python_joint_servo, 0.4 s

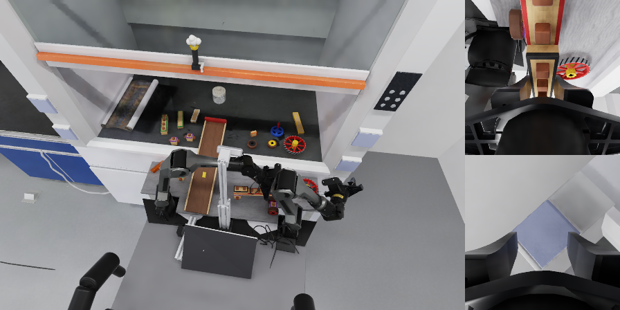R joints -93 66 -20 -91 -62 2, 180 -510 115, 86 -41 -29, 7 67 -74, 53. L joints -75 108 -88 -10 38 12, 98 -200 92, 5 -61 -79, 99 12 -3, 31. Camera -461 -101 1108, 57 10 -82, 17 -98 1
right.servo_j([-1.630, 1.149, -0.344, -1.586, -1.086, 0.029])
right.gripper.move(0.053)
left.servo_j([-1.316, 1.887, -1.540, -0.180, 0.664, 0.218])
left.gripper.move(0.031)

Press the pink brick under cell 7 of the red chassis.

right.servo_j([-1.639, 1.132, -0.342, -1.574, -1.116, 0.030])
right.gripper.move(0.054)
left.servo_j([-1.331, 1.896, -1.527, -0.201, 0.711, 0.250])
left.gripper.move(0.015)
